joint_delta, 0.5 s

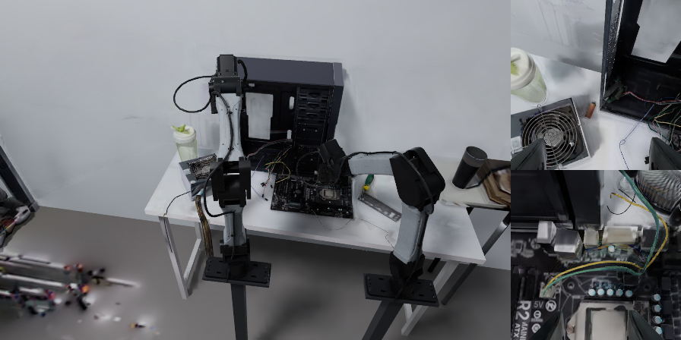R joints 36 101 64 -18 22 29, 387 -42 101, 65 2 -76, 1 -100 -1, 35. L joints 11 85 111 -68 -3 -3, 364 330 396, 73 20 -66, 26 -97 0, 57. Camera -577 120 979, 74 9 -67, 12 -99 0

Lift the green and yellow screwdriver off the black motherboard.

R334483482463523540507 L500500500500500500499
